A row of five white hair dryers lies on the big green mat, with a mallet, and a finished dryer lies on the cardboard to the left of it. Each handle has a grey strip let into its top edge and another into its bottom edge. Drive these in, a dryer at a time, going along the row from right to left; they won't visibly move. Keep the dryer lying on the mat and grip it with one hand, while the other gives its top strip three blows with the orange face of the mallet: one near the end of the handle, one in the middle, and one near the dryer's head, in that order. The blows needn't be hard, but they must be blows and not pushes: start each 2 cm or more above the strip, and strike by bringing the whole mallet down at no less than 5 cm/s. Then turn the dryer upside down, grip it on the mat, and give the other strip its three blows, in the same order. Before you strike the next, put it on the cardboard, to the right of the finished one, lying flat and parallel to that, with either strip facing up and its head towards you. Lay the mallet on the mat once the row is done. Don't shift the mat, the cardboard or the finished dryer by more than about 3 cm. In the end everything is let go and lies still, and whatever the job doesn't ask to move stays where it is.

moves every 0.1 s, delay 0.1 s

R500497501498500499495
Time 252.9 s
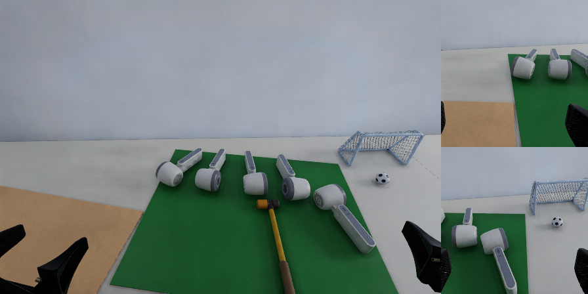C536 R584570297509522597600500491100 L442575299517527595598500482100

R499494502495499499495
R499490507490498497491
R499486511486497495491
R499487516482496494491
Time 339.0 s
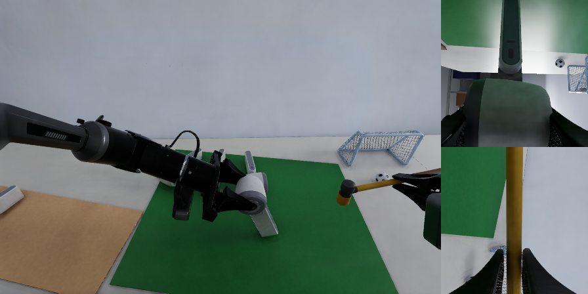C536 R590578336461541582483409538012 L514586327590544493508500600051

R467505524499491499490 L470521503501498518500
R477504519499494499490 L477518503500498514500
R476504517499494499490 L478520503500498514500
R471505517499494499490 L477522503500498515500
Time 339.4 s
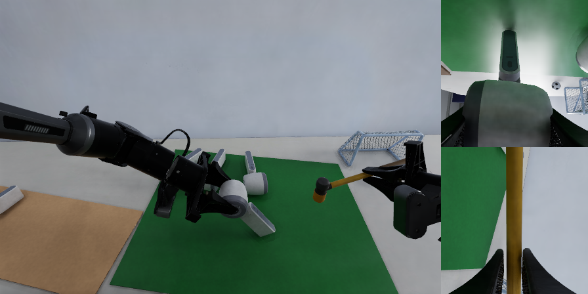C536 R581579341454542578480409537012 L508590328583555493508501600051

R465506518499492499490 L475524503501498517500
R474505515500494499490 L481519502501498514500
R473505513500494499490 L482520502501499514500
R469506512499494499490 L481522502501499514500
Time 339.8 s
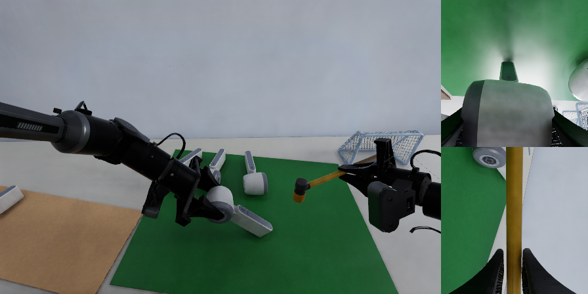C536 R570581344447542574477409536012 L501595328574567494507501600051

R462507513499492499490 L479525503501499516500
R472505511499494499490 L484520503501499513500
R475505509500495499490 L487520503501498511500
R477505508499496499490 L489520503501499510500
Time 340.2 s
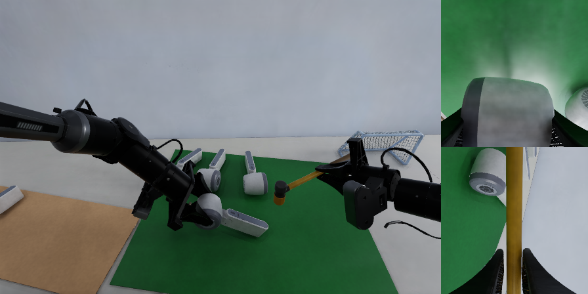C536 R559583346441543568474410535012 L496600328565576495506502600051

R477505507499496499490 L490521503501499509500
R479505507499496499490 L491520502501499508500
R483504506 L493517501501499507500
R489503507500499499490 L494515501500499506500
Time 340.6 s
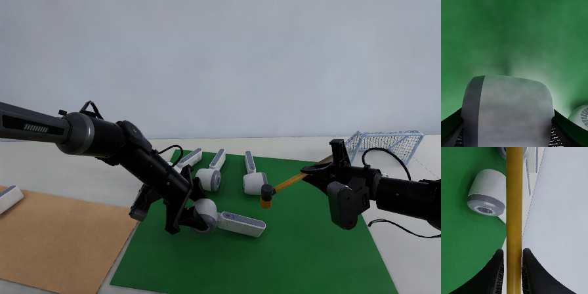C536 R551585347437544564472410535012 L493604329559580495507501600051

R491503506500499499490 L494514501500499505500
R492502506 L495514500500499504500
R492502505500499499490 L495513500500499504500
R492502505500498499490 L495513500501499504500
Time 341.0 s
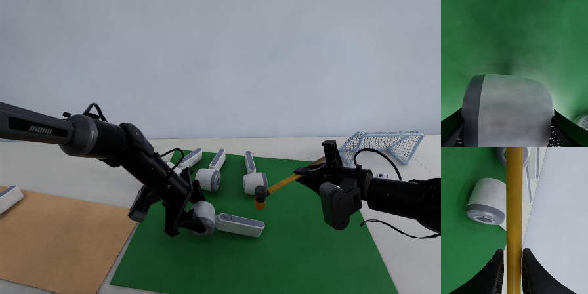C536 R548586347436544563472410535012 L493606329557582495507502600051

R492503505 L495514500501499504500
R493502505 L495514500500499504500
R495501505 L495512500500499503500
R498500505 L496509500
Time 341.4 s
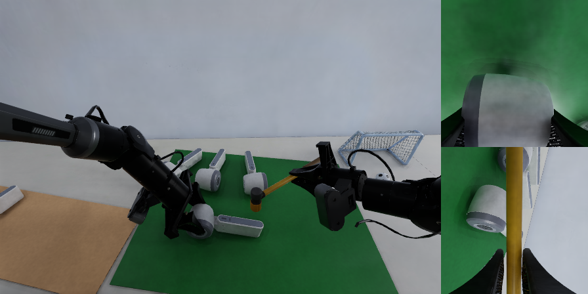C536 R546587347435544561472411535012 L492608329556583495507502600051

R499500505 L497508500
R500500505 L497507500
R500500505 L497507500
R500500504 L498506500
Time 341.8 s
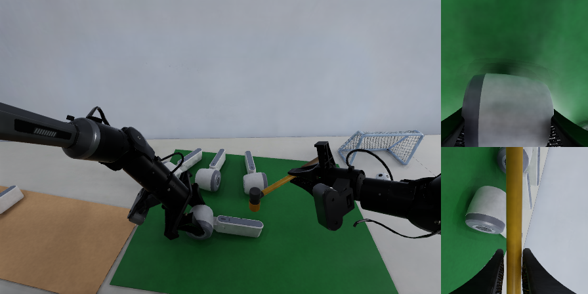C536 R546587347435545562471411534012 L492609329555583495506502600051

R500500503 L498504500
L499502501
hold
hold
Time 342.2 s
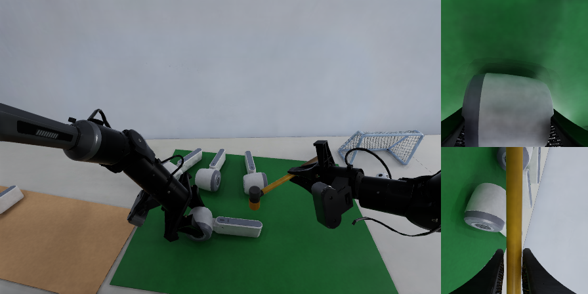C536 R546587348435545562471411534012 L491610329554584495506502600051

hold
R502500497
R504501493
R503515491
R502530489
R501540488
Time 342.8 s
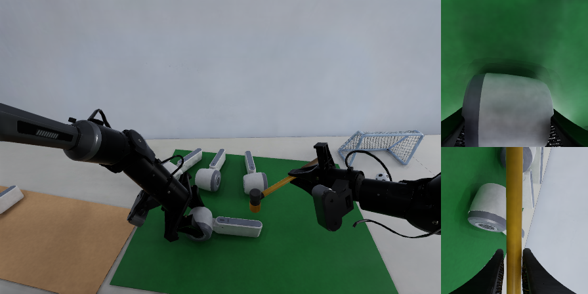C536 R546591347435545561470411534012 L491610329554584495506502600051

R501531490
R501510494
R500498496
R492486498
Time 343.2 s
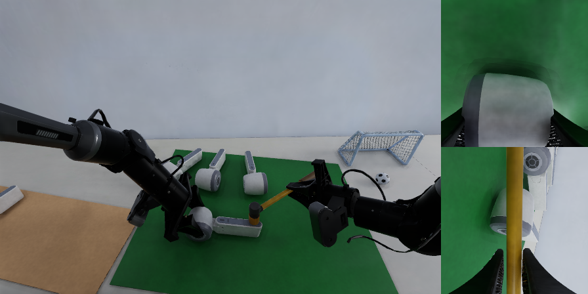C536 R546597346435544562472410534012 L491610329554584495506502600051

R484475500
R476466502
R480470503
R488496500
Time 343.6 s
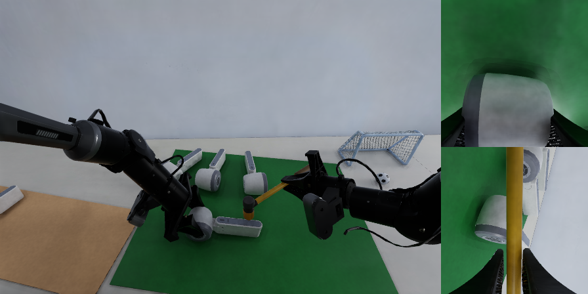C536 R540589346435545561469411534012 L491610329554584495506502600051

R494520496
R496536493
R497528492
R497509495
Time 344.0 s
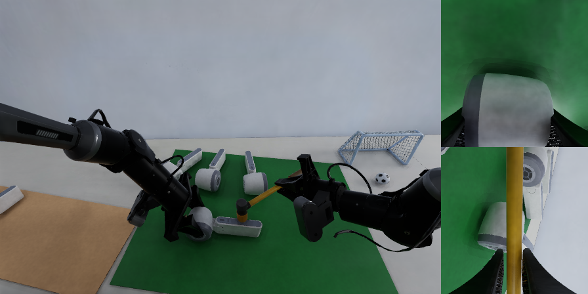C536 R539597346436545563472411535012 L491610329554584495506502600051

R498496496
R489485498
R481474500
R475464503
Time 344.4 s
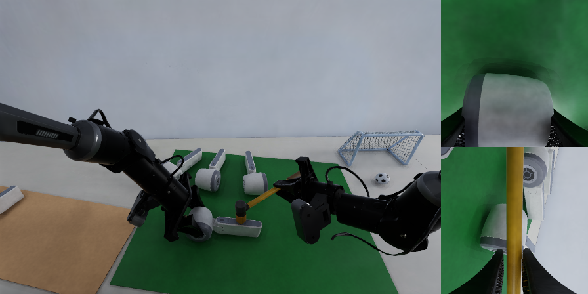C536 R536594346436546562470411535012 L491610329554584495505502600051

R480468505
R488494501
R494520496
R496536493
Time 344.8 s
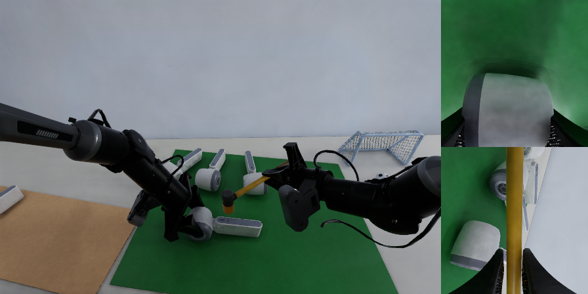C536 R531590347436546562470411534012 L491610329554584495505502600051

R498528492
R498509495
R498496496
R503489497502499500490
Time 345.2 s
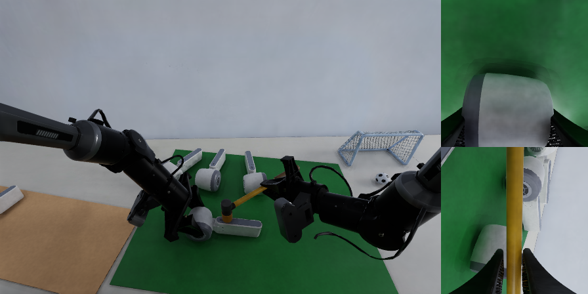C536 R531596347436545563472411535012 L491610329554584495505502600051

R507482499504499500490
R517475501505500501490
R527472503506501501490
R528475503505501501490
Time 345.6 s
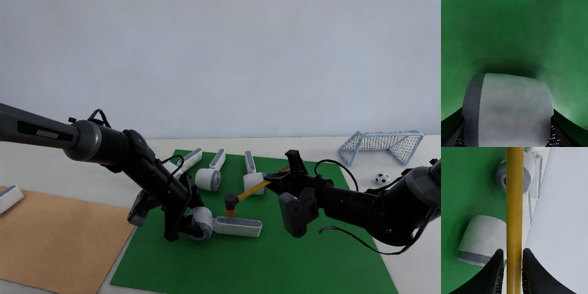C536 R535590349437542566471409530012 L491610329554584495505502600051

R532479501504502501490 L498496499
R535482500503502501490 L496492499500499500500
R530485499 L496492499
R529488497501501501490 L485485498500494500500
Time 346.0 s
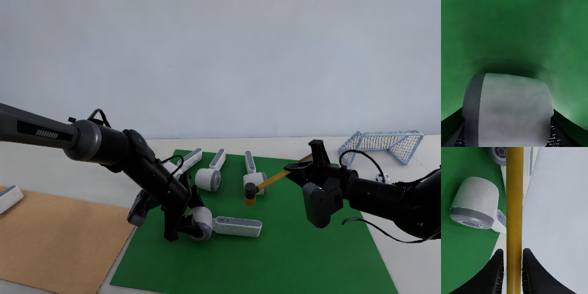C536 R547585350440540569472408529012 L491610329553584496506502600051

R529490496501501501490 L473478498500489500500
R522490497 L475480497500490499500
R518491497 L471483495499489499500
R516491497502500501490 L466487493499487498500
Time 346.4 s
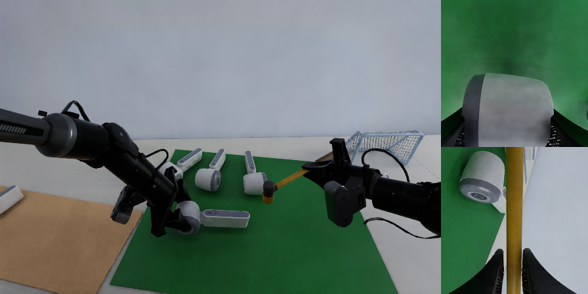C536 R556585350441541570472409530012 L481605329553585503494500600051

R518491497502501501490 L460487492499484498500
R513492498 L471489494499488498500
R512492497 L472490495499488498500
R512492497501500501490 L468490495500486498500
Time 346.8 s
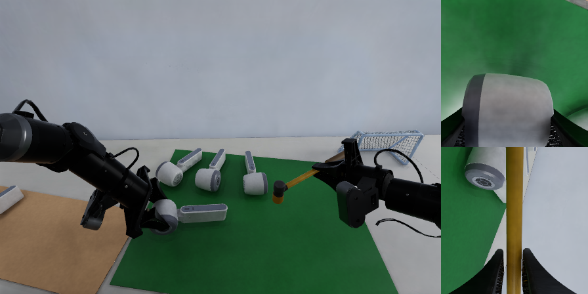C536 R560584349443541571472409530012 L470603328552585509482500598051

R515492496 L462490492499484498500
R511493497 L473491494499488498500
R510493496501500501490 L473492495500488498500
R510494496 L469492493500487498500
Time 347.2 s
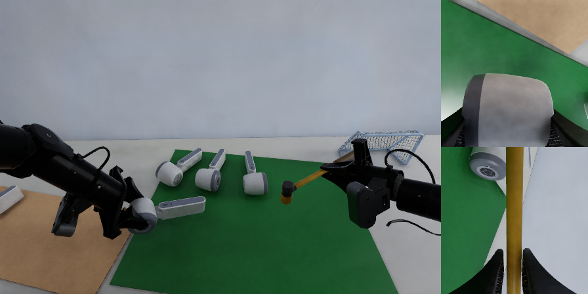C536 R565584349443541571472409531012 L459601327550585517468500595051

R513494495500501501490 L462492491499484498500
R509493496 L473493493499489498500
R508494496 L474493493499489497500
R509495496 L470493491499488497500
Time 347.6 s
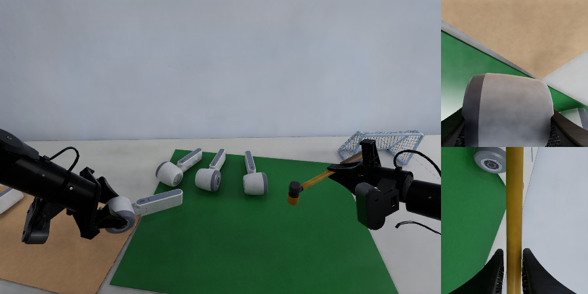C536 R569584348445542572473409532012 L445599326546585525452500587051

R511495495500500501490 L464493489499486497500
R508495496 L476494491500490498500
R507496496 L476494492500490498500
R508496495500500501490 L472495491500489498500
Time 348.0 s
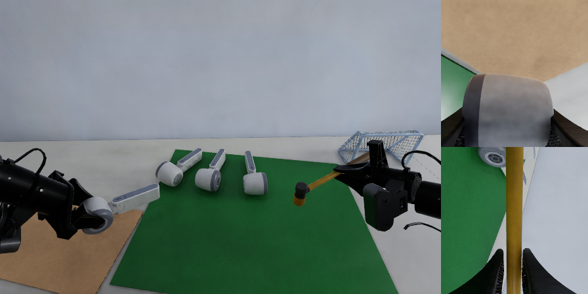C536 R572584347445543572473410533012 L436598324542585531441500580051

R510496495 L464494491500486498500
R507496495 L476495492500491498500
R506496495500501502490 L476495492500491498500
R507496495 L472495492500489497500
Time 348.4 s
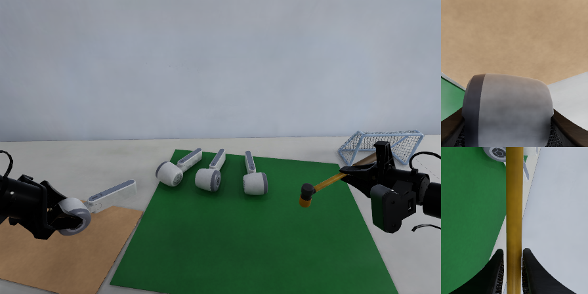C536 R575584346446543572473410533012 L424598323537585537429500571051

R509496494 L465494491500487497500
R506496495 L476495494500491498500
R505497495500500501490 L476495495501491499500
R506497495 L471495496501489498500
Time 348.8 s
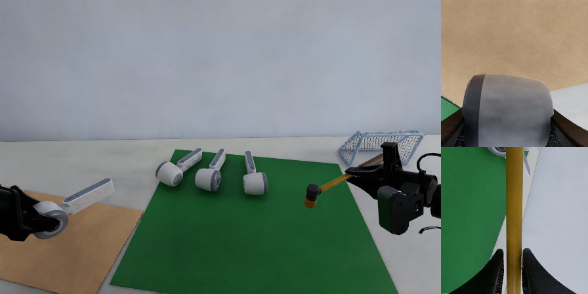C536 R577584345447543573473410534012 L414597321532585541420501560051

R508498494 L463495495501486498500
R505497495 L475496497501490498500
R505497495499500502490 L475497497501490498500
R505498495 L471498497501489498500
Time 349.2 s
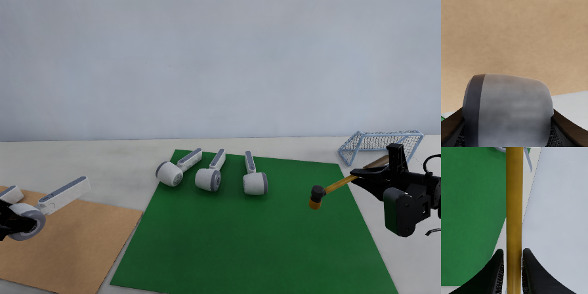C536 R580584344447544573473410535012 L401597319525585546412500547051

R507498494 L462498497501486498500
R505498495 L473497498501490498500
R505498495500500501490 L473500499502489498500
R505499494499501502490 L471504498502488498500
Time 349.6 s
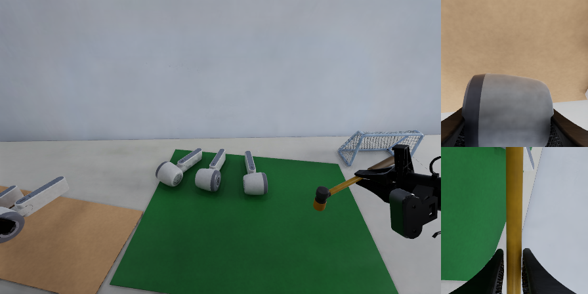C536 R582584343448544573473410535012 L392598317520585548408501538051

R506499494 L467506498502486498500
R507499493 L473509500502488499500
R506499493499500502490 L481511502502491499500
R505499493 L488511503503494499500
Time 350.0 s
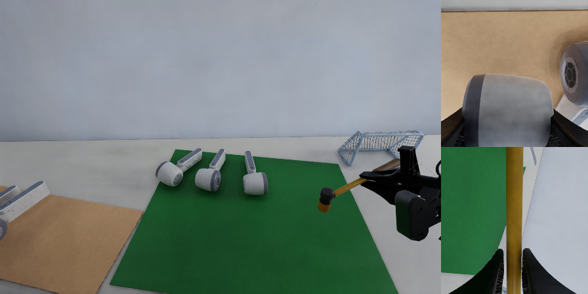C536 R585585342449545573474411537012 L382603316514586550403501525051

R503499495 L494507503503497499500
R502499495 L499506502503498499500
R502499495499500502490 L503507500
R503500495 L505508499
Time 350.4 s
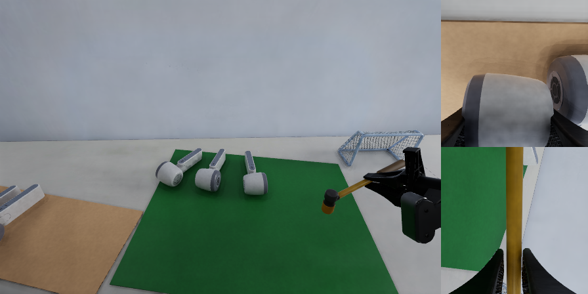C536 R586585341449545573474411537012 L380606316512585551403500524051

R503500495 L505507499
R502499495 L505505500
R502499496 L505505500
R502500496499500502490 L506505499
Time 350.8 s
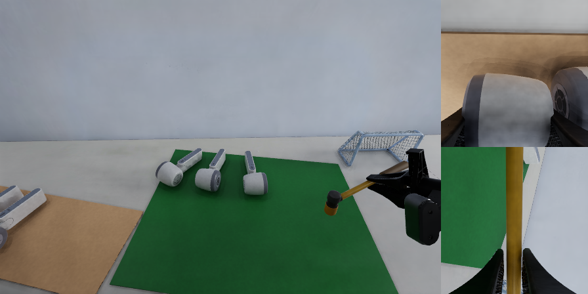C536 R587585340450546573474411537012 L381608315513585551403500524051

R501499496 L505503499
R500499496 L505501500
R499499497 L504499501
R499499497 L504498501
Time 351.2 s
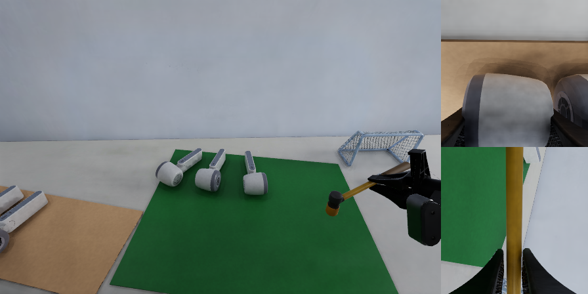C536 R588585340450546573474411538012 L381610315512585551403500524051

R499499497 L504498501
R499499497 L504499501
R499499498 L504498501
R498499498 L503498501
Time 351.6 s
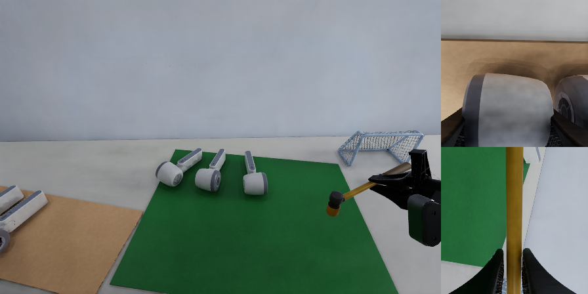C536 R588585340449546573475411538012 L381610315513585552403501523051

L503498501
L502498500
L502499500
hold
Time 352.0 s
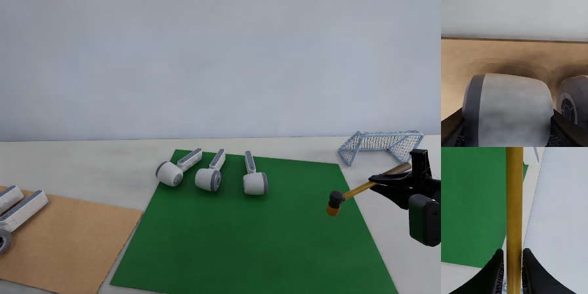C536 R588585340449545573475411538012 L382610315513584552403502522051

hold
hold
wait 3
L500500500499500500514
L500500500499500500514
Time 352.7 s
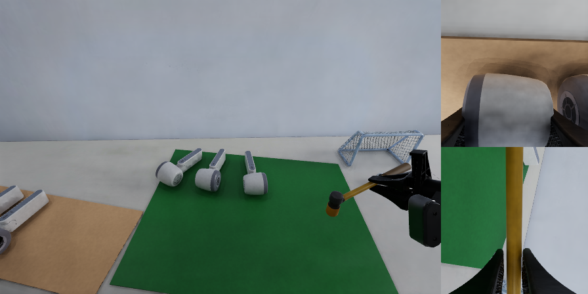C536 R587585339449545573476411538012 L382609315513584552403501523055

L500500500500500500509
hold
hold
hold
